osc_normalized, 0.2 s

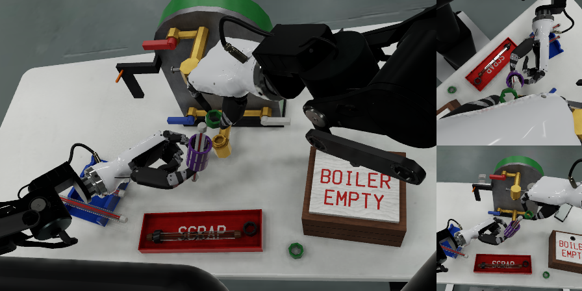R 355 -56 254, -18 45 -87, 67 70 23, 24, tips -42 126 187, -45 171 205, -49 122 152, -69 128 142, -89 134 133. L 355 6 126, -2 -99 -12, 100 -2 1, 13, tips 37 103 197, 40 153 209, 44 111 154, 66 116 149, 87 119 142. Camera 6 -209 714, 53 25 -81, 13 -97 -22

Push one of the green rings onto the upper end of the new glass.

[-0.005, 0.019, 0.009, 0.010, 0.006, 0.013, 0.84, 0.000, 0.000, 0.000, 0.000, 0.000, 0.000, 0.000, 0.000, 0.000, 0.000, 0.000, 0.000, 0.000, 0.000, 0.000, 0.000, 0.000, 0.000, 0.000, 0.000, 0.000, 1.00, 0.000, 0.000, 0.000, 0.000, 0.000, 0.000, 0.000, 0.000, 0.000, 0.000, 0.000, 0.000, 0.000, 0.000, 0.000]
